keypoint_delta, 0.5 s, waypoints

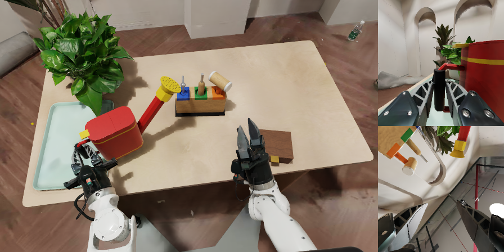R 164 609 331, -29 -57 77, -54 -56 -63, 63. L -319 681 297, -50 1 87, 87 0 50, 19. Camera 817, 0 88 48, 100 0 0

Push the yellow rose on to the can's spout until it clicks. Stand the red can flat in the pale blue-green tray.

R500500500503503503498497497 L402506512436496461474496472
